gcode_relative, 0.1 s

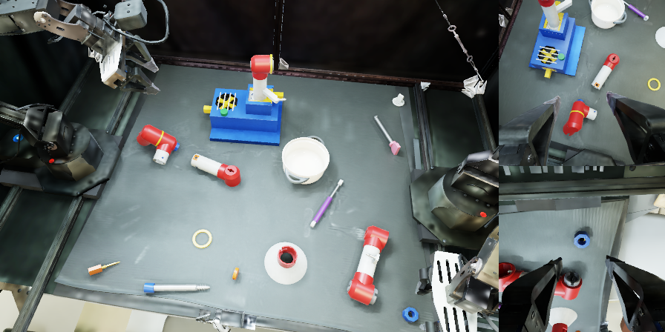R -253 -355 73, -2 1 -100, -100 3 3, 54. L 84 230 265, 20 -59 -78, -95 -32 0, 59. Camera -426 -59 777, 53 9 -84, 15 -99 -2

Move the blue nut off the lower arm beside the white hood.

T1 G91 G1 X0.1 Y-0.5 Z-0.2 A-0.2 B-0.1 C-0.1 S54.7
T2 G91 G1 X0.0 Y0.0 Z0.0 A0.0 B0.0 C0.0 S59.0
